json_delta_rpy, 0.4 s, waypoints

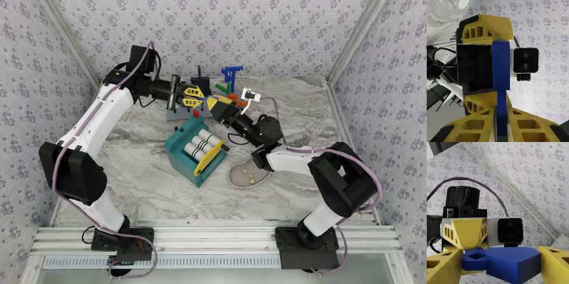R 348 -1 316, 56 76 34, 71 -22 -67, 59. L 336 38 339, -8 -97 -24, 64 -23 73, 7. Camera -112 -3 855, 50 1 -86, 0 -100 -1

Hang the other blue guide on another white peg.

{"right": {"position": {"x": -0.1, "y": 0.0, "z": 0.1}, "grip": 0.18}, "left": {"grip": 0.00}}
